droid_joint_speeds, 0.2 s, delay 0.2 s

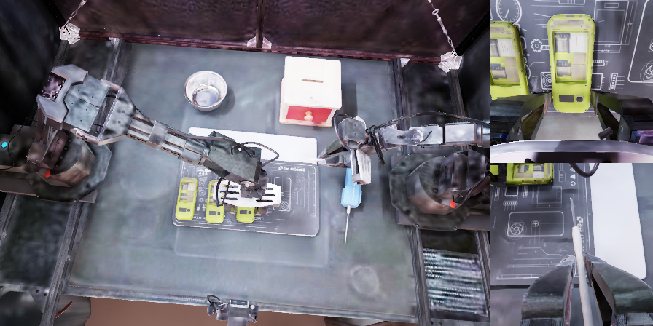R joints -13 -31 68 62 11 -72, 31 -175 106, -1 74 -68, 100 2 1, 7. L joints -6 31 -4 -3 63 -98, -90 2 29, -5 1 -100, 1 -100 -1, 46. Camera -293 4 865, 37 1 -93, 7 -100 2

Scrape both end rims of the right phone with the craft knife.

[0.00, 0.00, 0.00, 0.00, 0.00, 0.00, 1.00, 0.00, 0.00, 0.00, 0.00, 0.00, 0.00, 0.97]
